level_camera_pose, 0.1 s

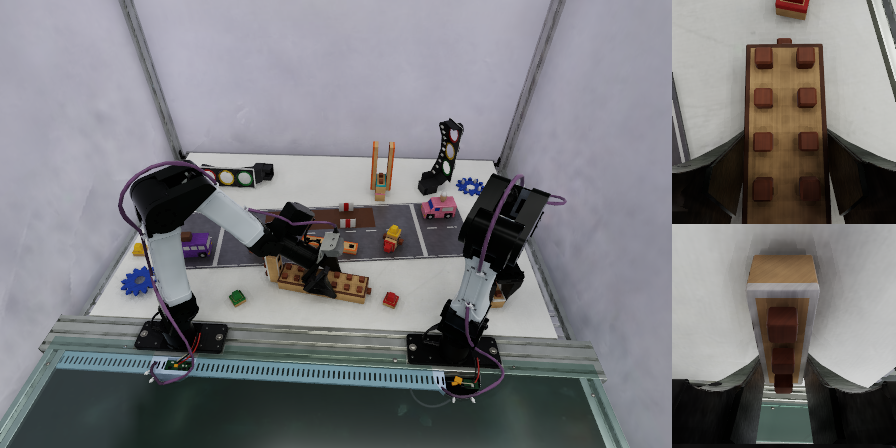R 383 798 580, 0 100 -1, 100 0 6, 31. L -6 794 621, 84 50 -20, -23 0 -97, 63. Camera 819, -1 69 73, 100 1 0
R596700395500600499600500506031 L498699405584550480477500403063

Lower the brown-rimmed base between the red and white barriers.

R596695395500600500600500507000 L499693406584550481477501403022
